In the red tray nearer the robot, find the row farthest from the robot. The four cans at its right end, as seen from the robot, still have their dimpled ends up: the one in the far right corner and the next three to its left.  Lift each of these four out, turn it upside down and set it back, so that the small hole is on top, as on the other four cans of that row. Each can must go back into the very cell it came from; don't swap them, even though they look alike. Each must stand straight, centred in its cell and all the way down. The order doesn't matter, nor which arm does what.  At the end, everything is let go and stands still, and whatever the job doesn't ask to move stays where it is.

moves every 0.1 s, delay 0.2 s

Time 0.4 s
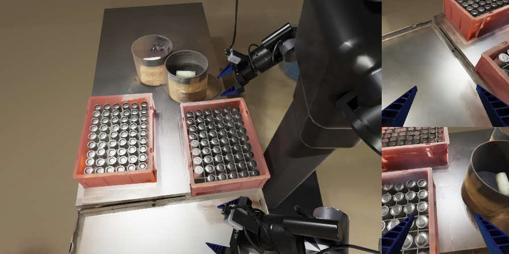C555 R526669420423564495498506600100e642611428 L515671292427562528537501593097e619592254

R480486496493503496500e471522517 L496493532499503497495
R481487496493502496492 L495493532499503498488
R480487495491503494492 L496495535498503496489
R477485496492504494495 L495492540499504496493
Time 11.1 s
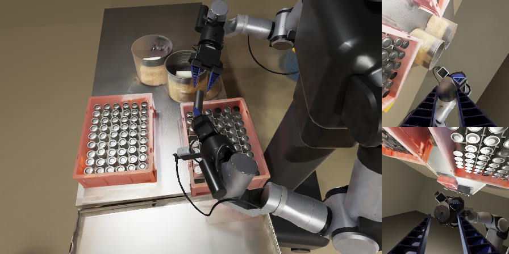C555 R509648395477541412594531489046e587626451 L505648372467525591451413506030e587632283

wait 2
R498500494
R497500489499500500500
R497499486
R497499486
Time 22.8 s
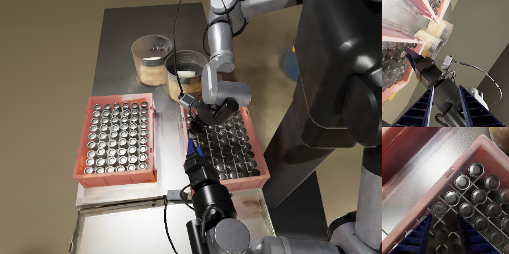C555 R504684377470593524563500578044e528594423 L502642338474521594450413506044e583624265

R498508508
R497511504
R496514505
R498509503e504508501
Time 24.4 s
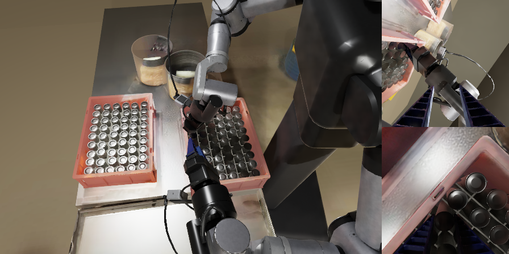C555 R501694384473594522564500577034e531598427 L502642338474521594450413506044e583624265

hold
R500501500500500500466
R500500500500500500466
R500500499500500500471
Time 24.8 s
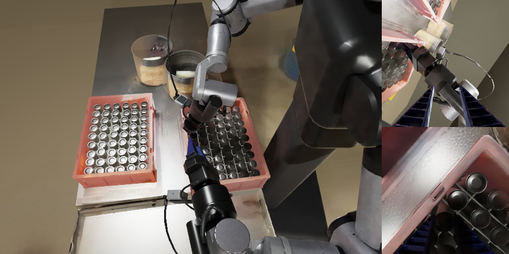C555 R501694384473594522564500577030e531598427 L502642338474521594450413506044e583624265

R500500499500500500471
R500500499500500499471
R500491499
R501481500
R501471499
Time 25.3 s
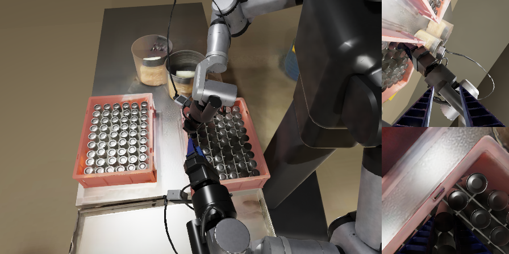C555 R501692384474594522564500577030e530596428 L502642338474521594450413506044e583624265

R500466499
R500463498
R500461499
R500473498e498491506
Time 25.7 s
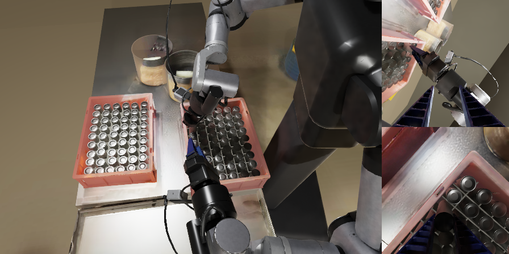C555 R501679384475594522564499577030e528591431 L502642338474521594450413506044e583624265

R499474499498500501490e499491509
R500469500496501500490
R497467502492502499490
R497472503489504498490
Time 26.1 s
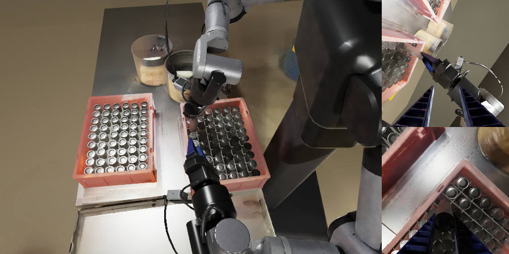C555 R502668384475595519565502576030e529586437 L502642338474521594450413506044e583624265

R498480505485505497490 L500500501
R499485505483506497490
R499487507482507496490 L500501504
R500488505482506496490 L501501506
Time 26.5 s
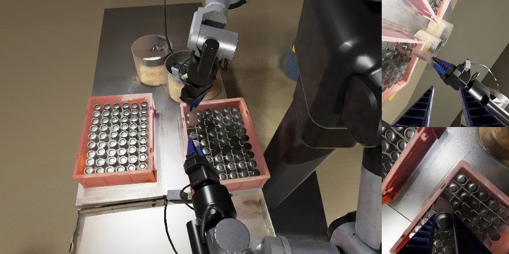C555 R501661386480598503570513570030e533582448 L502642338473521594450413505044e583624266

R500489506482507497490 L502501509
R501489506482507496490 L502502511
R501490506482506496490 L502503514
R499491506482507497490 L503503515
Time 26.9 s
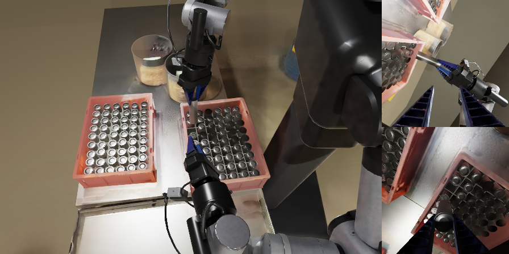C555 R502657388485596478577525559030e542582462 L502643341473521594450413505044e583624267

R500493506482507496490 L503502517
R501493506482507496490 L503503518
R501494505482508496490 L503503519
R501495505482507496490 L503502520
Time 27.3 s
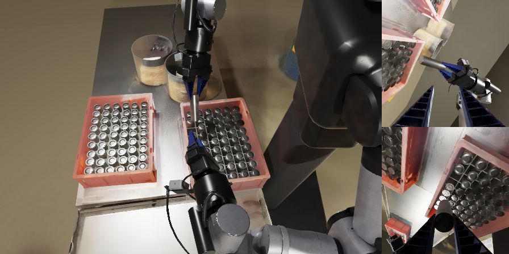C555 R502653390487588455583535544030e553583471 L503644347473521594450414505044e583626269

R501496504483507496490 L503502520
R501496504483508496490 L503503520
R503496502482507496490e524520504 L503503519
R503497502483507495490e523522501 L503502519
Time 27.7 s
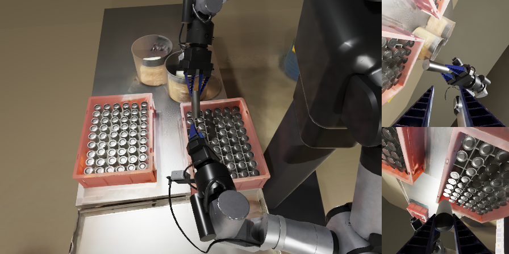C555 R504651390487574434588539527030e563587475 L504646354473521594450414505044e584628272

R501498500489505497490 L502501512
R501498500490504498490 L502500510
R502495498487505497490 L501501511
R502499500489504497490 L502501511500502500500
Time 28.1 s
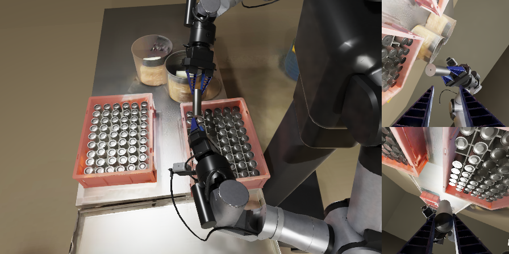C555 R505650390485561422591539513030e570593476 L504647359473521594450414505044e583629274

R502498499490504497490 L502501508
R502497498489504497490 L502502507
R503498498490504498490 L502502507
R501499499493503498490 L501500505
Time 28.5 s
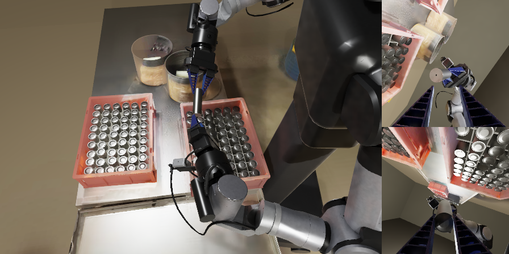C555 R506650389483549414593536502030e575599474 L505647363475521594450414506044e583630275

R501498498492503498490 L500500505
R502497497490503498490 L501500506
R503498498492503498490 L501501506
R501498499494503499490 L501500504
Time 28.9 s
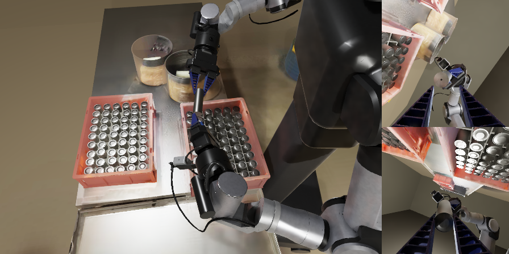C555 R507649388480538410594533494030e578603472 L505648365474521594450414506044e582630276

R500497499495502499490 L501500503
R500498499497501499490 L501500502
R499498500 L501500502
hold
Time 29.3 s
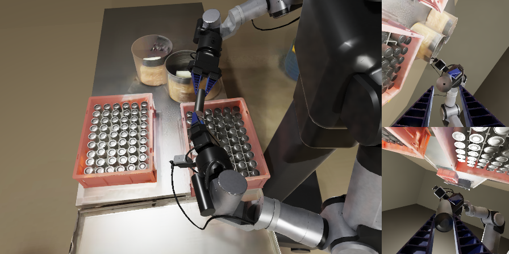C555 R508649388479533408595531489030e580606471 L505648365475521594450414506044e582630277

hold
R499498500
hold
hold
hold
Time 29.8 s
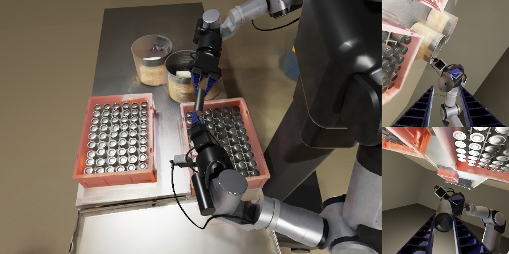C555 R508649388478533408594531489030e580606471 L505648366475521594450414506044e582631277

L499501506
L499502511501500500500
L500502512
L501503510
L501502510
L501501510
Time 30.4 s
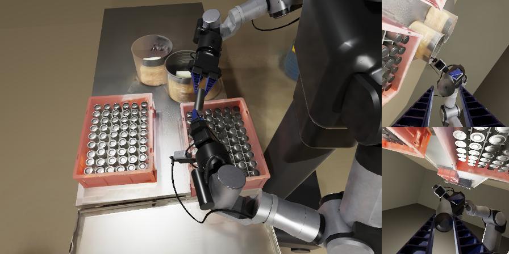C555 R508649388478532408594531489030e580606471 L505648370475521595450413506044e582631279

L501500507
L501500505
L500500502500500500460
L500500501500500500460
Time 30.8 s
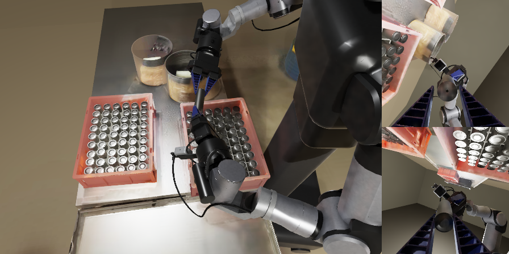C555 R508649388478532408594531489030e580606471 L506649373475521594450414506044e582632281

L500500500500500500469
L500500500500500500471
L500500500500500500471
L500500500500500500471
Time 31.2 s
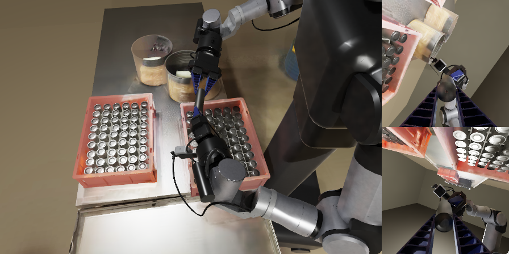C555 R508649388478532408594531489030e580606471 L506649373475521595450414505030e581632281

R500500500500500500516
R500500500500500500516
R500500500500500500514
hold
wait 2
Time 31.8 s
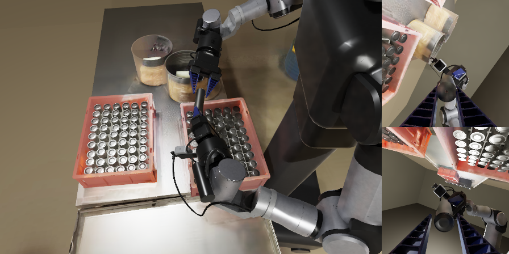C555 R508649388478532408594531488044e580606471 L506649373475521595450414505030e581632281

hold
R500500502 L500500499
R500500503 L500500498
R501500507 L499500495
R501501510 L499500492
R501501514 L497502490497502502490
R501500515 L496503490494504504490
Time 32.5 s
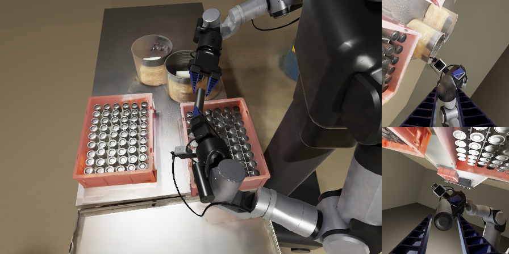C555 R508648390479532408594531489044e581606471 L505648372475520595450413505030e580632280

R501500515 L493502493491505507490
R501499514501500500500 L492503496489507509490
R501499514502501500500 L493502500488509510490
R501498513 L493503501487509510490
